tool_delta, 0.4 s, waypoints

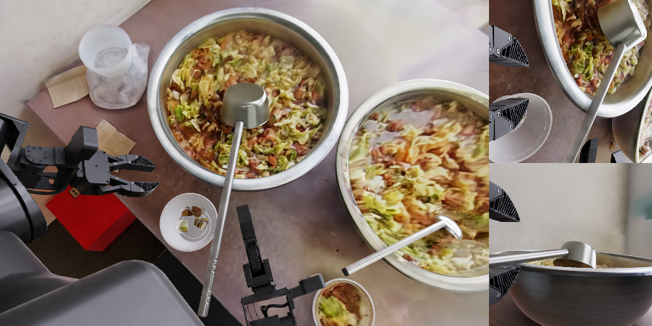R -1 768 110, -23 3 97, 6 100 -2, 53. L -219 782 194, 74 66 9, 27 -17 -95, 39. Camera 962, 0 96 28, 100 0 0

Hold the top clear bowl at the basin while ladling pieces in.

R509459491501500500501 L510475453500499500501
